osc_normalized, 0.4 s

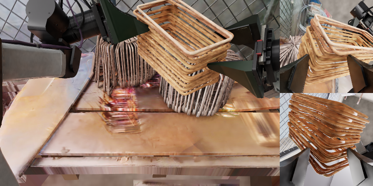R 276 -142 336, 43 78 -44, -89 28 -36, 73. L 373 11 346, 19 -95 23, -94 -10 33, 73. Camera -84 0 559, 73 3 -68, 2 -100 -2

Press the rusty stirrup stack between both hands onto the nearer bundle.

[0.119, -0.097, 0.020, -0.005, 0.036, -0.054, -0.44, 0.147, -0.112, 0.011, -0.025, 0.037, -0.024, -0.54]
